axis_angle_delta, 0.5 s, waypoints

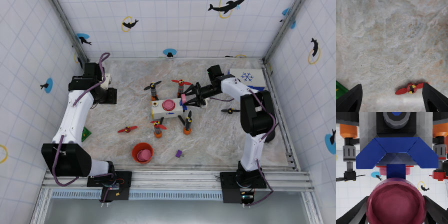R 356 -46 142, -12 91 -39, -99 -13 0, 53. L 316 307 208, 41 1 -91, 1 -100 -1, 63. Camera -172 14 950, 49 2 -87, 1 -100 -2

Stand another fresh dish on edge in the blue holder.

right position: -0.1 0.0 -0.5; rotation: 0.99 -0.12 0.00 1.8; gripper: 1.3
left rotation: 0.09 -0.77 0.63 0.1; gripper: 6.3
